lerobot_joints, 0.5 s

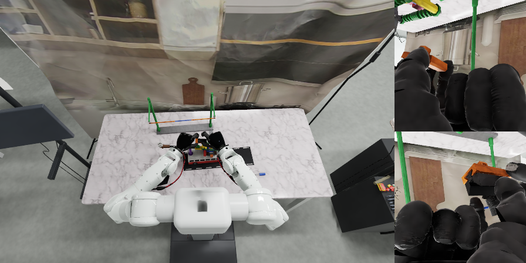R joints -91 -61 64 -123 -59 9 12, 437 -20 275, 19 81 -55, -95 2 -30, 32, tips -2 -140 200, -9 -169 190, -12 -132 120, 20 -127 119, 24 -145 107. L joints 80 -46 -50 -117 51 12 3, 445 18 251, 18 -81 -56, 94 -3 34, 24, tips -11 141 208, -6 167 193, -15 134 118, 3 130 110, 11 131 104. Camera -185 2 1382, 52 1 -85, -2 -100 -2
{"right_j1.pos": -91.2, "right_j2.pos": -61.1, "right_j3.pos": 64.4, "right_j4.pos": -122.9, "right_j5.pos": -58.7, "right_j6.pos": 8.7, "right_j7.pos": 11.8, "right_grip.pos": 33, "right_thumb_x.pos": -1.9, "right_thumb_y.pos": -139.7, "right_thumb_z.pos": 200.0, "right_index_x.pos": -9.0, "right_index_y.pos": -168.9, "right_index_z.pos": 189.6, "right_middle_x.pos": -11.7, "right_middle_y.pos": -132.1, "right_middle_z.pos": 120.2, "right_ring_x.pos": 20.0, "right_ring_y.pos": -127.1, "right_ring_z.pos": 119.3, "right_little_x.pos": 24.1, "right_little_y.pos": -144.6, "right_little_z.pos": 107.2, "left_j1.pos": 79.9, "left_j2.pos": -45.9, "left_j3.pos": -49.6, "left_j4.pos": -117.2, "left_j5.pos": 50.6, "left_j6.pos": 11.7, "left_j7.pos": 3.2, "left_grip.pos": 25, "left_thumb_x.pos": -11.2, "left_thumb_y.pos": 140.8, "left_thumb_z.pos": 207.6, "left_index_x.pos": -5.9, "left_index_y.pos": 166.9, "left_index_z.pos": 192.7, "left_middle_x.pos": -14.8, "left_middle_y.pos": 134.4, "left_middle_z.pos": 118.0, "left_ring_x.pos": 3.4, "left_ring_y.pos": 130.2, "left_ring_z.pos": 109.6, "left_little_x.pos": 11.1, "left_little_y.pos": 131.3, "left_little_z.pos": 104.3}

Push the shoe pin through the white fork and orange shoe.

{"right_j1.pos": -95.5, "right_j2.pos": -55.7, "right_j3.pos": 70.9, "right_j4.pos": -127.9, "right_j5.pos": -53.6, "right_j6.pos": 7.7, "right_j7.pos": 13.7, "right_grip.pos": 36, "right_thumb_x.pos": -1.0, "right_thumb_y.pos": -140.4, "right_thumb_z.pos": 199.7, "right_index_x.pos": -8.5, "right_index_y.pos": -168.1, "right_index_z.pos": 189.2, "right_middle_x.pos": -11.7, "right_middle_y.pos": -132.1, "right_middle_z.pos": 120.2, "right_ring_x.pos": 20.0, "right_ring_y.pos": -127.1, "right_ring_z.pos": 119.4, "right_little_x.pos": 24.1, "right_little_y.pos": -144.6, "right_little_z.pos": 107.1, "left_j1.pos": 82.4, "left_j2.pos": -40.3, "left_j3.pos": -56.4, "left_j4.pos": -119.3, "left_j5.pos": 40.4, "left_j6.pos": 8.9, "left_j7.pos": 3.5, "left_grip.pos": 0, "left_thumb_x.pos": -11.5, "left_thumb_y.pos": 140.8, "left_thumb_z.pos": 207.7, "left_index_x.pos": -6.0, "left_index_y.pos": 166.9, "left_index_z.pos": 192.8, "left_middle_x.pos": -14.8, "left_middle_y.pos": 134.4, "left_middle_z.pos": 118.0, "left_ring_x.pos": 3.3, "left_ring_y.pos": 130.2, "left_ring_z.pos": 109.5, "left_little_x.pos": 11.1, "left_little_y.pos": 131.3, "left_little_z.pos": 104.3}
